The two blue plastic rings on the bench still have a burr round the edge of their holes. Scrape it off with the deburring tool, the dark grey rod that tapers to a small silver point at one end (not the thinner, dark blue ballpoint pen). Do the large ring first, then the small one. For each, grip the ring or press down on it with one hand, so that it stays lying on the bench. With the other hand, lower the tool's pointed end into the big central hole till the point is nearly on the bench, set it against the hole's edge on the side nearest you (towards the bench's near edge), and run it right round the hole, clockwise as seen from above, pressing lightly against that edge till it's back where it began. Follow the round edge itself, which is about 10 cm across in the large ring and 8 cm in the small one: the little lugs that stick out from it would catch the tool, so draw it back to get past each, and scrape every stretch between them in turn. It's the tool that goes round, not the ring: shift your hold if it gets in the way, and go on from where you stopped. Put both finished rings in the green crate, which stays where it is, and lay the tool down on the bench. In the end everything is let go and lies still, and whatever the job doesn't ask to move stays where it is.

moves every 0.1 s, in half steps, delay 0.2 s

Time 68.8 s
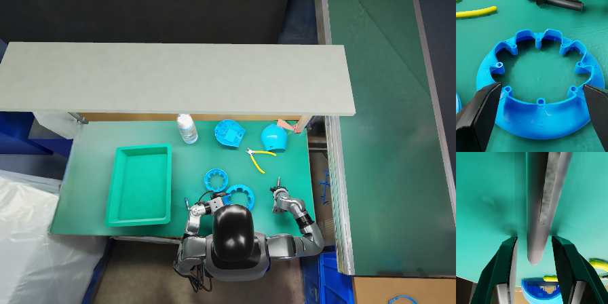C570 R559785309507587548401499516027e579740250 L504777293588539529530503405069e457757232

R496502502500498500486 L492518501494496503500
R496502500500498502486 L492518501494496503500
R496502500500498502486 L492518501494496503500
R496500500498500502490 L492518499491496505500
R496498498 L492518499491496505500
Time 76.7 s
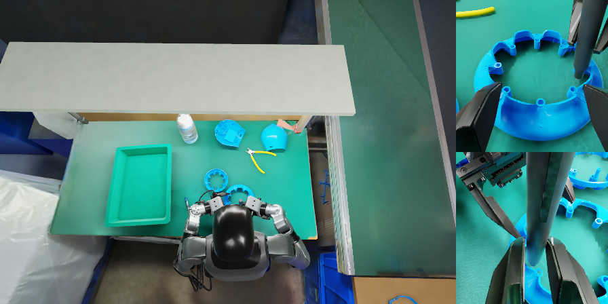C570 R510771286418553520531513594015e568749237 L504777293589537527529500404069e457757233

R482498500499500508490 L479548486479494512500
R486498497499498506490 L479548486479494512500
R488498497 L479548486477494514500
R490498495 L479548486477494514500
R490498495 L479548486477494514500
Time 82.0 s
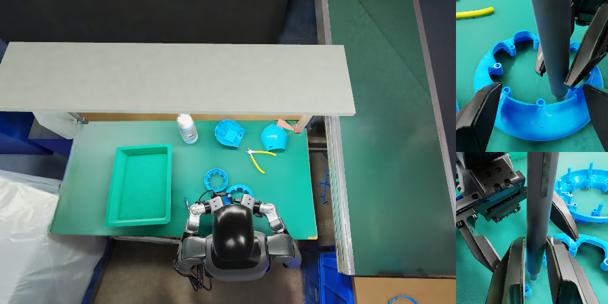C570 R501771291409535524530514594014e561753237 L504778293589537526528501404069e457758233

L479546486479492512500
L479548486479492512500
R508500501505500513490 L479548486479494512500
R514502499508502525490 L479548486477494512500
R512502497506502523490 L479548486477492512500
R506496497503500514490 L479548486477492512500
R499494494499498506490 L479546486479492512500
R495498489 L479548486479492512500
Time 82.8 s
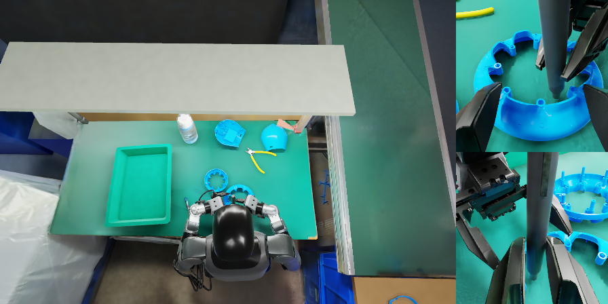C570 R503772291407527527531514594014e560752235 L504778293589537526528501404069e457758233

R495498491 L479546486479494512500
R492498495 L479548486477494512500
R492498499502500502490 L479548486477492512500
R490500503 L479548486477492512500
R489500505 L479548486479492512500
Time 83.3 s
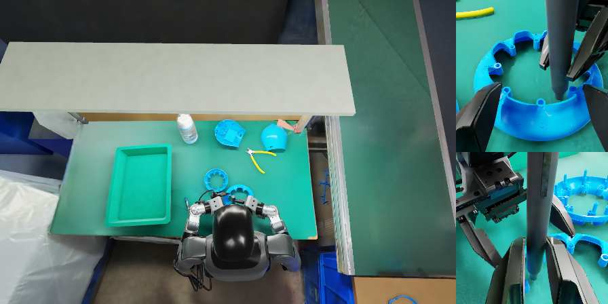C570 R502771290407525526530514594014e560752234 L504777293589537526528501404069e457758233

R489500505502498498490 L479548486479494512500
R491500505 L479546486479494512500
R491502505 L479548486477492512500
R494500503 L479548486477492512500
R494502501500500500490 L479548486477492512500
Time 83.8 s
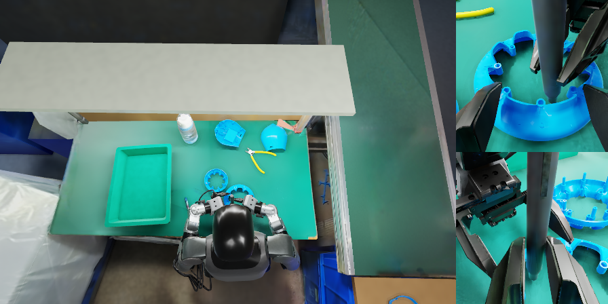C570 R501771292407525527530512594014e559753235 L504777293589537526528501404069e457758233

R496502500 L479548486479494512500
R496502498 L479548486479494512500
L479548486477492512500
L479548486477492514500
L479548486477492514500
L479548486479494512500
L479548486479494512500
L479548486479494512500
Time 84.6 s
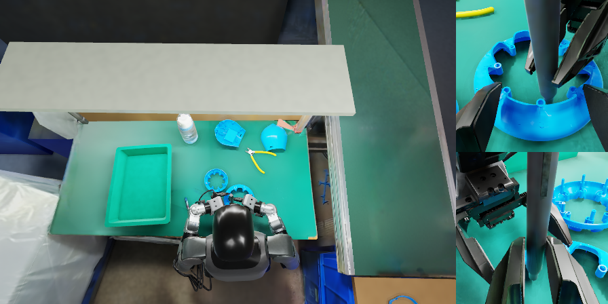C570 R501771292407525527531512594014e559753236 L504777293589537526528500404069e457758233

L479548486479492512500
L479548486479492512500
R510502503 L479548486479494512500
R520502504 L479548486479494512500
R521502510 L479548486479494512500
R518498518504500500490 L479548486477492514500
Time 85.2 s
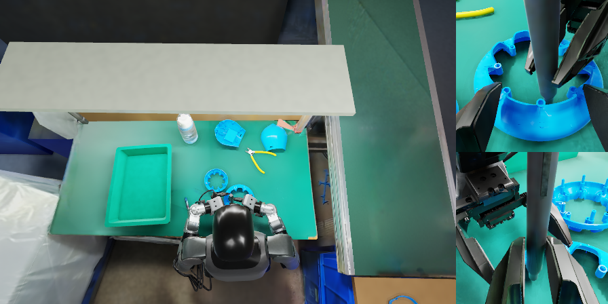C570 R501771292407525527531512594014e559753236 L504777293589537526528501404069e457758233

R502496518508498499490 L479548486477492514500
R494496516510498497490 L479548486477494514500
R485498509508498497490 L479548486479494512500
R480500502 L479548486479494512500
R480500500 L479548486479494512500
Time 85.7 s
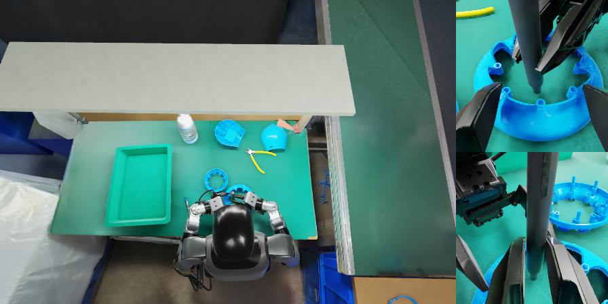C570 R502771296407525528531508595014e560753238 L504777293589537526528500404069e457758233

R484500498 L479548486479494512500
R492500499 L479548486479494512500
R498500502 L479548486479494512500
R499498506504500498490 L479548486479492512500
R499498508 L479548486479492512500
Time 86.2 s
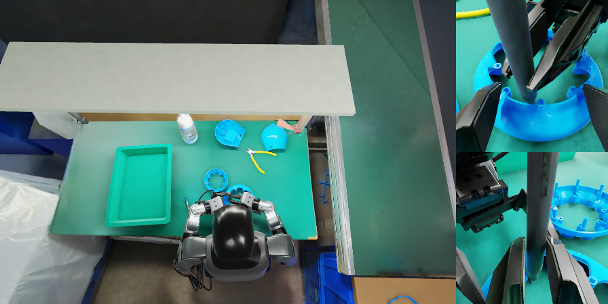C570 R499772296407525528531507595014e558754239 L504777293589537526528501404069e457758233

R501500510506500499490 L479548486479494512500
R501498510506498499490 L479548486477494512500
R501498510506498499490 L479548486479494512500
R503498510506498499490 L479548486477492512500
R503498508 L479548486479492512500
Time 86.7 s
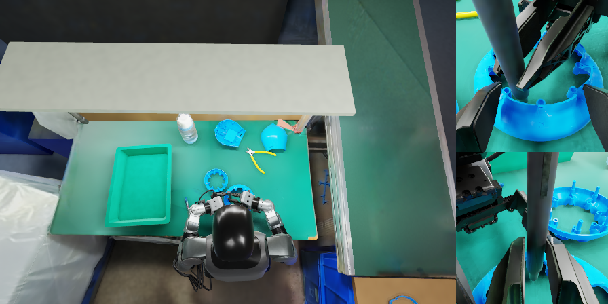C570 R499772298408525529531504595014e558754240 L504777293589537526528501404069e457758233

R504498504 L479548486479492514500
R504498504 L479548486479494514500
R504498504 L479548486477494514500
R502498504 L479548486479494512500
R502498504 L479548486479492512500
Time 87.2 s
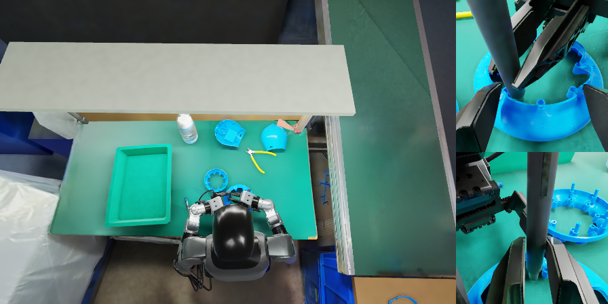C570 R499772298407525528530502595014e558754241 L504777293589537526528501404069e457758233

L479546486479492512500
L479548486479494512500
L479548486479494512500
L479548486479492512500
R508498497 L479548486479492512500
R517498492498500500490 L479548486479492512500
R524498484492500501490 L479548486479494512500
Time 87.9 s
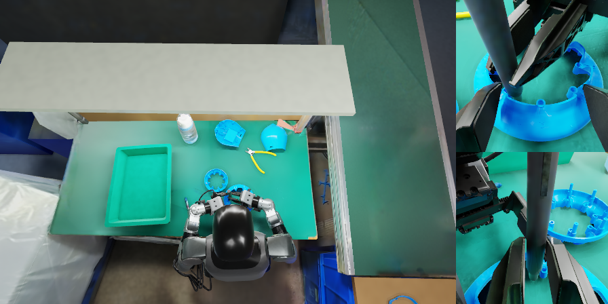C570 R499772299407525529530501595014e558754241 L504777293589537526528501404069e457758233

R524496480487500505490 L479548486479494512500
R518500476483500506490 L479548486477492512500
R515500473481500508490 L479548486477492514500
R509500473483500506490 L479548486477492514500
R505500474487500505490 L479548486479494514500
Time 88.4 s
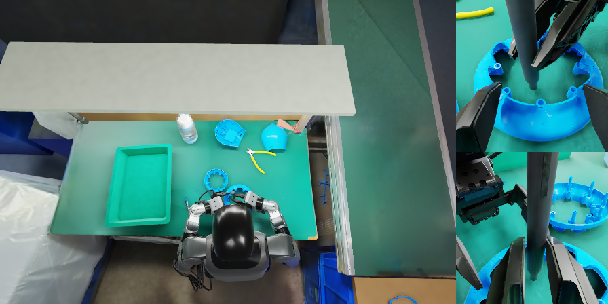C570 R503771296407525528531506595014e560753239 L504777293589537526528501404069e457758233

R496500476492500503490 L479548486479494512500
R488500475 L479548486479494512500
R486502477 L479548486479494512500
R486502479 L479548486479494512500
R491502485 L479548486479494512500
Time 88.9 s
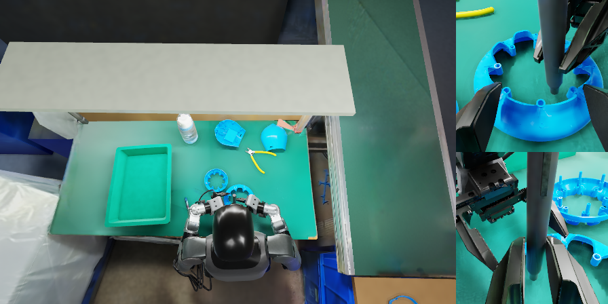C570 R503771291407524527531514594014e560752235 L504777293589537526528500404069e457758233

R493500489 L479548486479494512500
R497502494 L479548486479492512500
R497504494 L479548486479492512500
R497504494 L479548486479494512500
R497504494 L477548486479494514500
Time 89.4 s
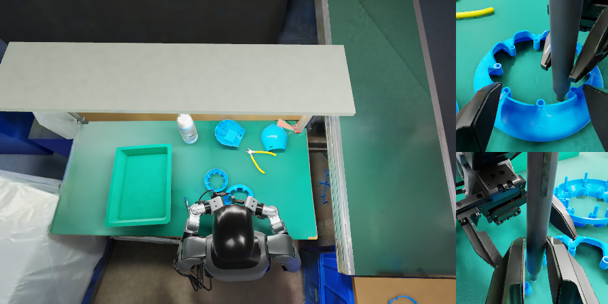C570 R502771290407524526530514594014e560752234 L504777293589537526528501404069e457758233

R499504494 L479548486477494512500
R498502496 L479548486477492512500
R498502496 L479548486479492512500
L479548486479494512500
R498500498 L479548486479494512500
R496500500 L479548486477494514500
R496500502 L479548486477492514500
R494500503502500500490 L479548486479492514500
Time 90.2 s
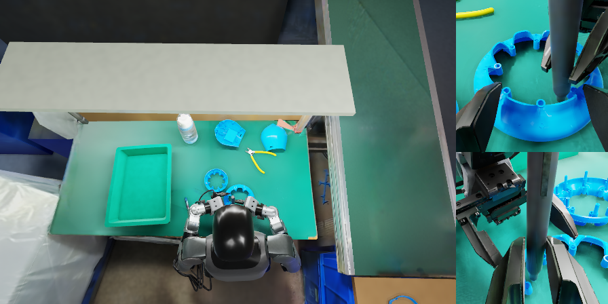C570 R502771290407524527531514594014e560752234 L504777293589537526528501404069e457758233

R491500507 L477548486479494512500
R489498509504498500490 L477548486479494512500
R489498509 L479548486479494512500
R491498509504500498490 L479548486479492512500
R495498510 L479548486479492512500
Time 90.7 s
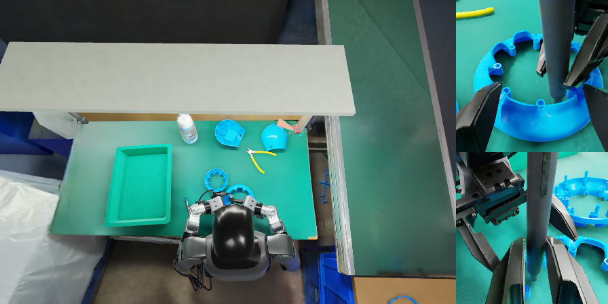C570 R501772291407525527531514594014e559753234 L504777293589537526528500404069e457758233

R497496508 L479548486479492512500
R509494513 L479548486479494512500
R521494516 L479548486479494512500
R520494522 L479548486479492512500
R518494526506502501490 L479548486479492514500
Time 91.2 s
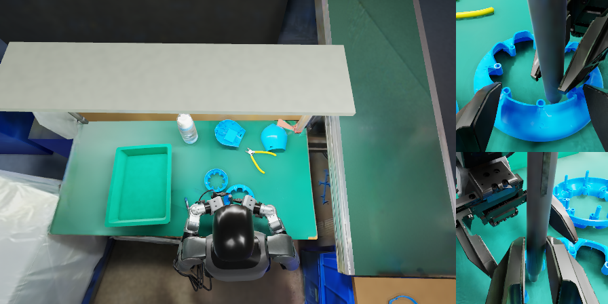C570 R501772291407526526530513594014e559753236 L504777293589537526528501404069e457758233

R501492526510500499490 L479548486479492514500
R494494523514500497490 L477548486479492514500
R484494519512502499490 L477548486479492512500
R477496512508502499490 L477548486479494512500
R477496508506502501490 L479548486479494512500
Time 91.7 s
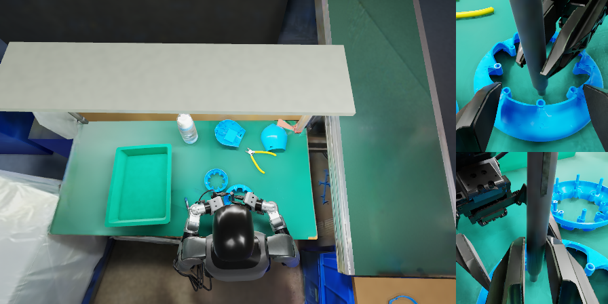C570 R502772295407526526530510595014e560753238 L504777293589537526528501404069e457758233

R481496506 L479548484477494512500
R487494505 L479548484477494512500
R493494505 L479548486479492512500
R496494504 L479548486479492512500
R496494504 L479548486479492512500
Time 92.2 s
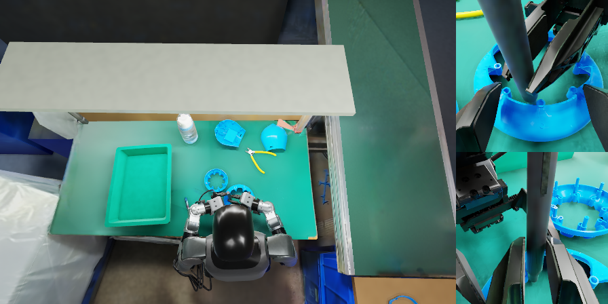C570 R499772296408526529532507595014e558754239 L504777293589537526528501404069e457758233

R496494504 L479548486479494512500
R498494504 L479548486479494512500
R498496504 L479548486477492512500
R500496504 L477548486477492514500
R500496502 L479548486479492514500
L479548486479494512500
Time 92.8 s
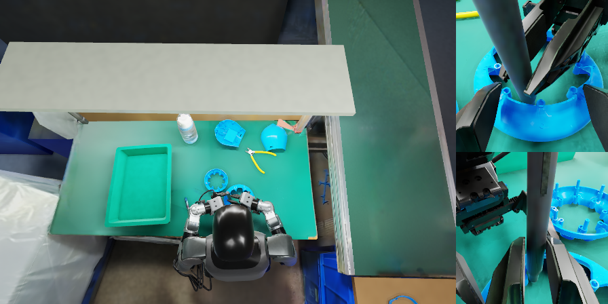C570 R498772296408525529531506595014e558754239 L504777293589537526528501404069e457758233

L477548486479494512500
L477548486479494512500
L479548486479494512500
L479548484479494512500
L479548484477494514500
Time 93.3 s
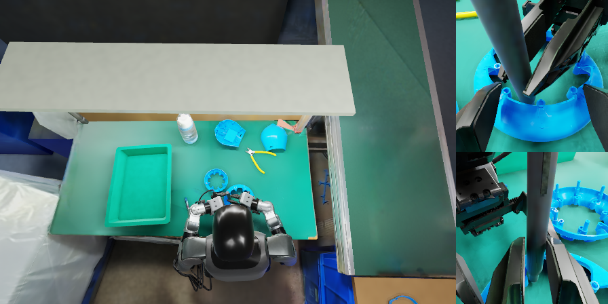C570 R498771296408525529531506595014e558754239 L504777293589537526528500404069e457758233

L479548486479494514500
L477548486479492514500
L477548486479492512500
L477548486479494512500
R498502502 L479548486479494512500
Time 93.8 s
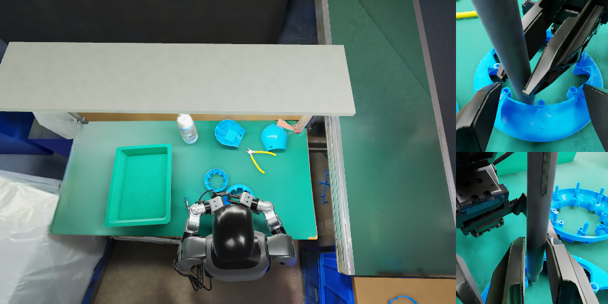C570 R498771296407525529531506595014e558754239 L504777293589537526528500404069e457758233

R498502504 L479548484479494512500
R498502504 L479548484477494514500
R497502506500500498490 L479548486477492514500
R497502510502500498490 L477548486479492514500
R497502512504500496490 L477548486479494512500
R498502516506502497490 L477548486479494512500
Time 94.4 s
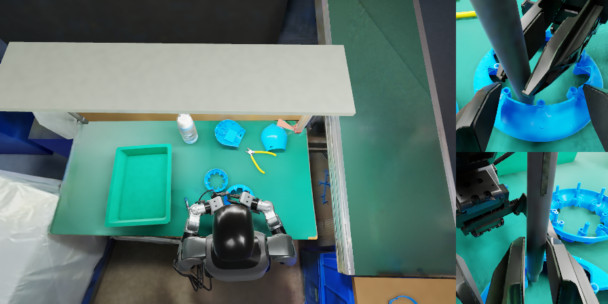C570 R498771296407525528530506595014e558754240 L504777293589537526528500404069e457758233

R500502518506504497490 L479548484479494512500
R502500520506504497490 L479548484479494512500
R502500520506504497490 L479548484479494512500
R504500520506506497490 L479548486479494512500
R503502512504502496490 L479548486479492514500
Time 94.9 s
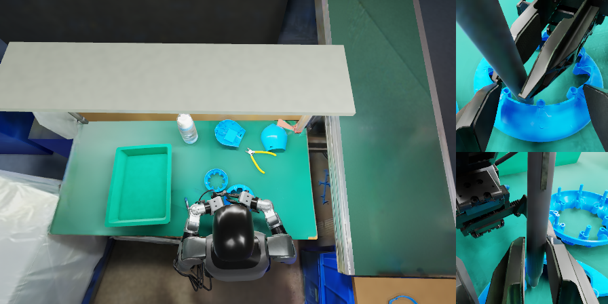C570 R497771297407525527529505596014e558755241 L504777293589537526528500404069e457758233

R516502506 L477548486479492514500
R528502501 L477548486479492514500
R532502501 L477548486479494512500
R526500503506500499490 L477548486479494512500
R517500512510500497490 L479548486479494512500
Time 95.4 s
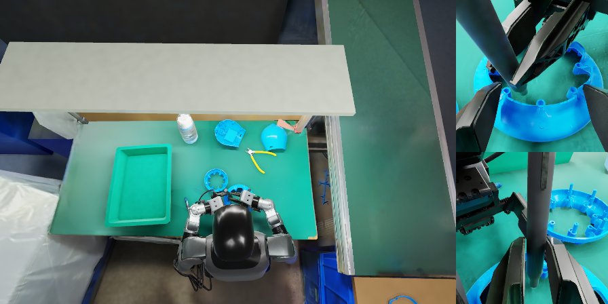C570 R499771298408525529530502595014e558754241 L504777293589537526528500404069e457758233

R512506519513502495490 L479548484479494512500
R502506522511502495490 L479548484477494514500
R494506523507502495490 L479548486479494514500
R490506519 L477548486479492514500
R490508515 L477548486479492512500
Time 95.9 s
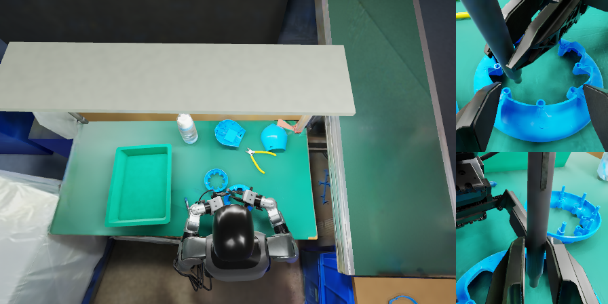C570 R501771301408524530530495595014e559754242 L504777293589537526528500404069e457758233

R497510508 L477548486479494512500
R502508504 L479548486479494512500
R502506502 L479548484479494512500
R502506502 L479548484479494514500
R502506502 L479548486479494514500
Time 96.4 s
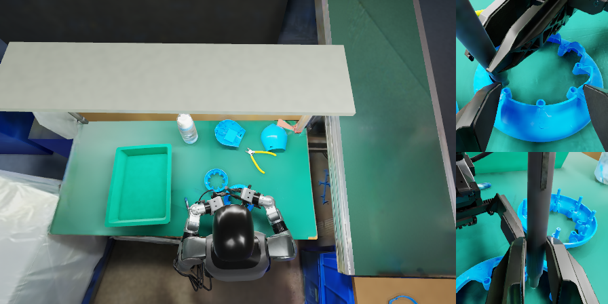C570 R500771303408524531530494595014e558755245 L504777293589537526528500404069e457758233

R502506502 L477548486479492514500
R502504502 L477548486479492514500
L477548486479492512500
L477548486479494512500
L479548484479494512500
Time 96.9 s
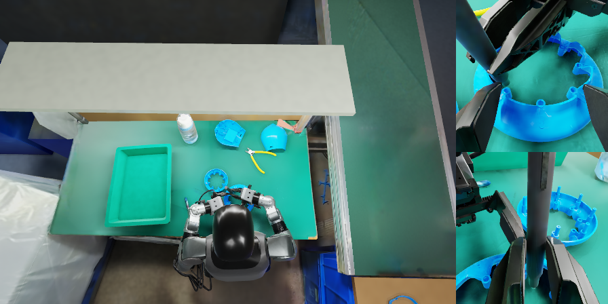C570 R500771303408525531530494595014e558755245 L504777293589537526528500404069e457758233

R501500506485500509490 L479548484477494512500
R505500511470500517490 L479548486479494512500
R505498513468502519490 L479548486479494512500
R501498510473502513490 L479548484479494512500
R497500510485502507490 L479548484477494514500
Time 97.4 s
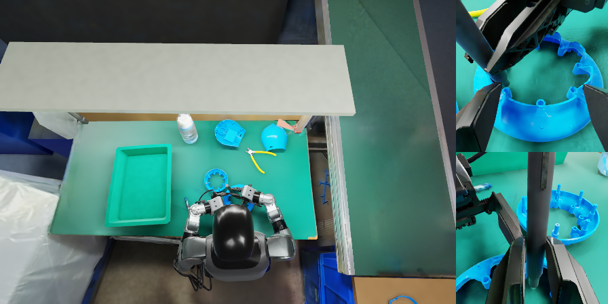C570 R500772304407524528529504595014e558755246 L504777293589537526528501404069e457758233

R495500510494502503490 L477548486479492514500
R497500508 L477548486479492514500
R499498508 L477548486479494512500
R501498510502504500490 L479548486479494512500
R503498510506504501490 L479548484479494512500
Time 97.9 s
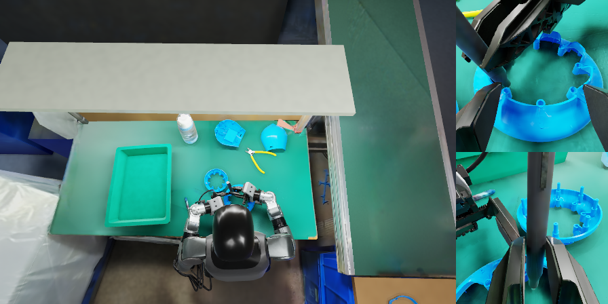C570 R500771305406523525528513595014e557755248 L504777293589537526528500404069e457758233

R505498513508504499490 L479548484477494514500
R507498513511504495490 L479548486479494514500
R509498515511504493490 L477548486479494514500
R509496515513504493490 L477548486479494512500
R511498515511506495490 L477548486479494512500
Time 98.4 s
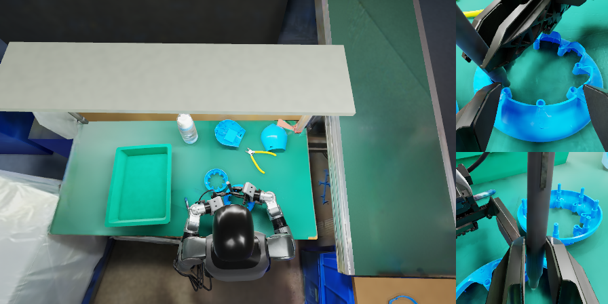C570 R500771304406522525528512595014e557755248 L504777293589537526528500404069e457758233

R511496515508506497490 L479548486479494512500
R514498503509506495490 L479548484477494512500
R517498492511506493490 L479548484479494514500
R519496486515504493490 L479548484479494514500
R518494484518500496490 L477548486479494514500
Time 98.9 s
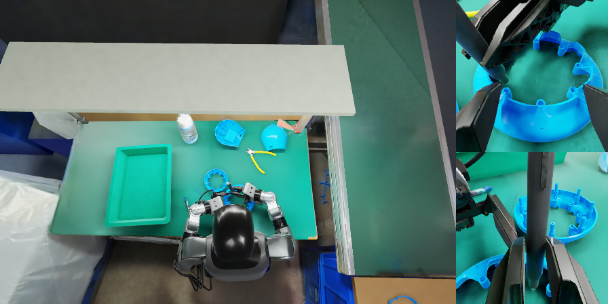C570 R501772305407524527529506595014e558755248 L504777293589537526528500404069e457758233

R520496496520500496490 L477548486479494514500
R524498504523500494490 L477548486479494512500
R519500516515502495490 L477548486479494512500
R512502521508502497490 L479548486479494512500
R508500523 L479548484477494514500
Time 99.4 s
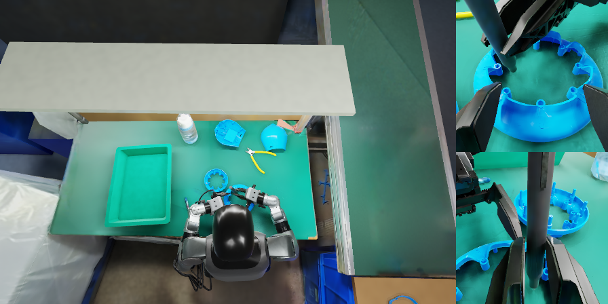C570 R505771303408524530530493595014e560754245 L504777293589537526528500404069e457758233

R506500521 L479548484477494514500
R505500513 L477548486479494514500
R505500513 L477548486479494512500
R505500511 L477548486479494512500
R505500511 L479548484479494512500
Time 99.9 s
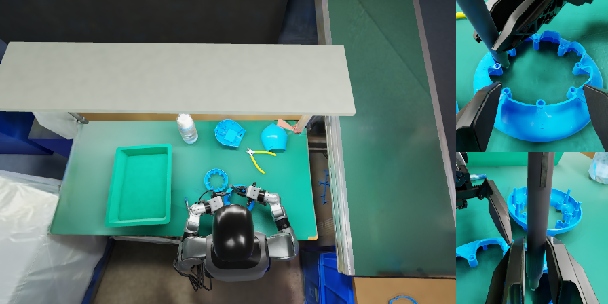C570 R505772305407524529528491596014e560754247 L504777293589537526528500404069e457758233

R505498511 L479548484479494512500
R505498511 L479548484479494514500
R505498511 L479548484479494514500
R505498511 L477548486479494514500
R507498511 L477548486479492514500
R507498509 L477548486479492512500
R507498509 L477548486479494512500
R509496511 L479548484479494512500
R513496511504506500490 L479548484477494512500
R517498510506506499490 L479548484477494514500
R516498502506502499490 L479548484479494514500
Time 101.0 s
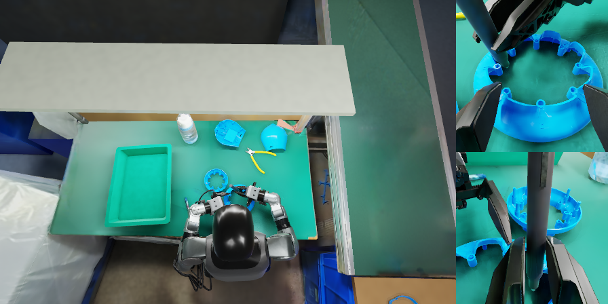C570 R506772306408524530529491595014e560754247 L504777293589537526528501404069e457758233

R516498500508500499490 L477548486479494512500
R516500500506502499490 L477548486479494512500
R518500500506502499490 L477548486479494512500
R516500500504504498490 L479548484477494514500
R512500499 L479548484477494514500
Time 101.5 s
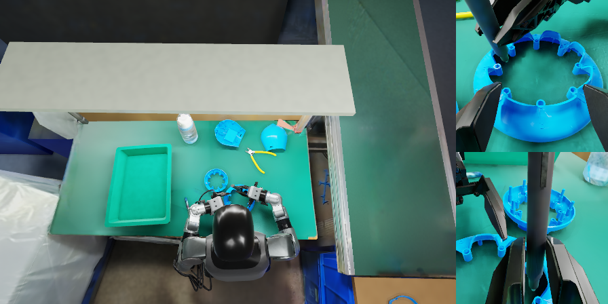C570 R507771306408523531529487595014e561754246 L504777293589537526528501404069e457758233

R505500488 L479548484479494514500
R498500478 L477548486479494512500
R501500474 L477548486479494512500
R504498476 L477548486479494512500
R515496485 L479548484479494512500
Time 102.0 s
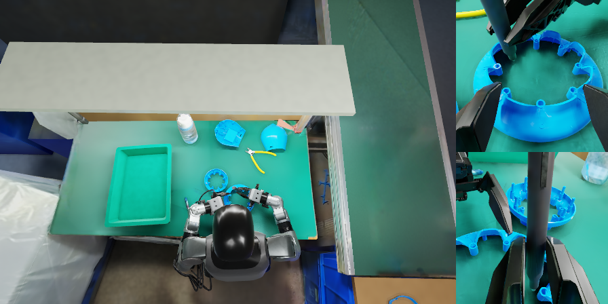C570 R508772304409524533530485594014e561753244 L504777293589537526528500404069e457758233

R523496492500498500490 L479548484479494512500
R528496503 L479548484479494514500
R527498511 L479548484477494514500
R523498514 L477548484477492514500
R519496514 L477548486479492512500
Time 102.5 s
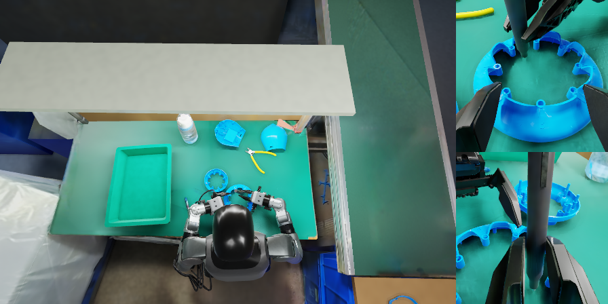C570 R511772302408524532529486595014e563752242 L504777293589537526528500404069e457758233

R513498509 L477548486479494512500
R509496507 L479548484479494512500
R506496503 L479548484479494512500
R506496503 L479548484479494512500
R506496503 L477548484479494512500
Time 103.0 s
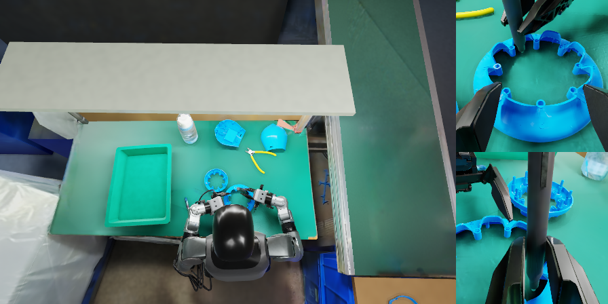C570 R513772303408524532529486595014e564752243 L504777293589537526528500404069e457758233

R506496503 L477548484479494512500
R506496503 L479548484479494512500
R504498502 L479548484477494512500
R504498502 L479548484477494514500
R504500502 L479548484477494514500
R504500502 L477548484479494512500
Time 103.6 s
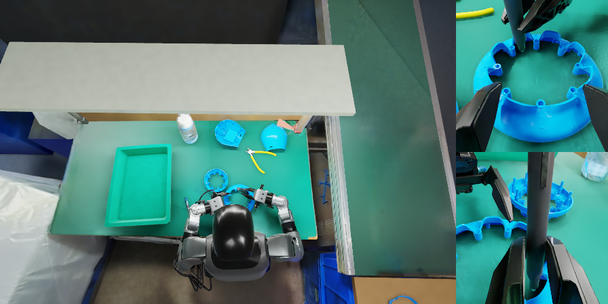C570 R514772303408524531529486595014e564752243 L504777293589537526528501404069e457758233

L477548486479494512500
L477548486479494512500
L479548484477494512500
L479548484477494512500
L479548484479494514500
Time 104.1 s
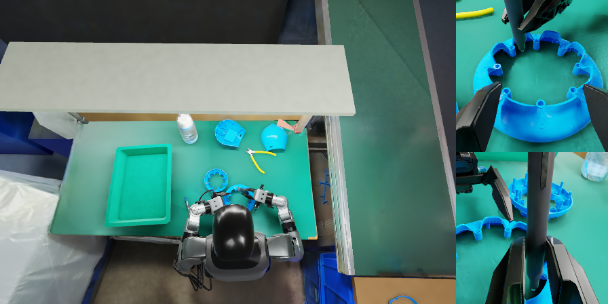C570 R514771303408523532529486595014e564752243 L504777293589537526528500404069e457758233

R502500500 L479548484479494514500
R504500496498502502490 L477548484479494514500
R507502495 L477548486479492512500
R509502493 L477548486479492512500
R507502491 L477548484479494512500
R507504491496500500490 L479548484477494512500
R505504490 L479548484477494512500
R503504490 L479548484477494514500
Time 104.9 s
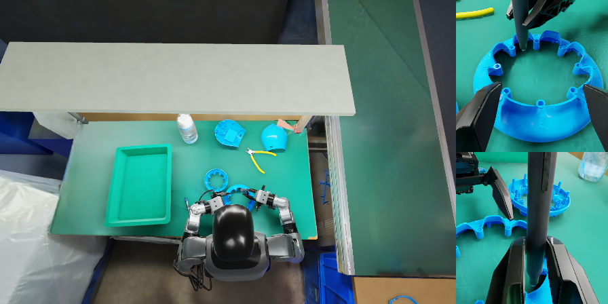C570 R515771302408522533531486594014e564752242 L504777293589537526528501404069e457758233

R501504492 L479548484477494512500
R487504489 L477548484479494512500
R475504484 L477548486479494512500
R472506477494496499490 L479548484479494512500
R473506471492494501490 L479548484477494514500
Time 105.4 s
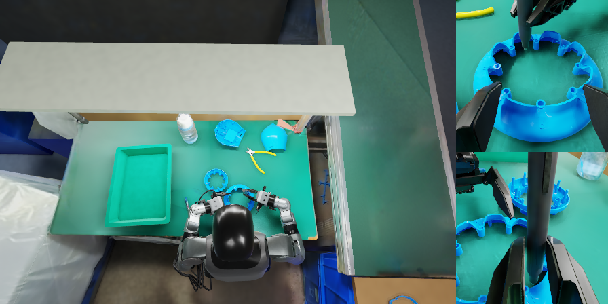C570 R516771302409522535532487594014e565751241 L504777293589537526528500404069e457758233

R487506471488494503490 L479548484477494514500
R497506472486494503490 L477548484479494514500
R506504477488494503490 L477548486479494512500
R514502483492496503490 L477548486479494512500
R513502487494496503490 L477548484479494512500
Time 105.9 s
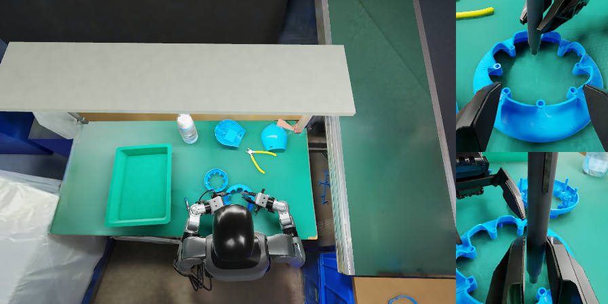C570 R515771299409524533532491594014e565751238 L504777293589537526528500404069e457758233

R509502489496496504490 L479548484479494512500
R503504492 L479548484479494512500
R501504494 L479548484479494512500
R499506494 L479548484477494514500
R499506494 L479548484477494514500
